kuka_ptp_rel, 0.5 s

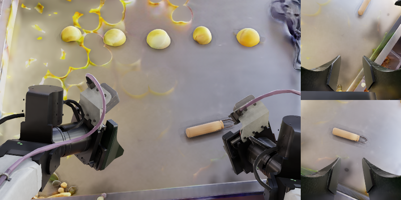R joints -9 90 44 14 -29 -28, 417 -202 95, 80 38 -47, 50 -85 16, 48. L joints -7 94 60 -9 37 18, 397 66 126, 51 -67 -54, -72 -67 15, 48. Camera -1 1 852, 57 -2 -82, -1 -100 2

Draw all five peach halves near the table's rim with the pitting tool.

R: PTP_REL {A1 1.13, A2 -4.15, A3 -6.76, A4 7.98, A5 9.10, A6 11.56}
R: GRIP(47.4)
L: PTP_REL {A1 -2.67, A2 13.99, A3 2.66, A4 16.28, A5 8.28, A6 2.55}
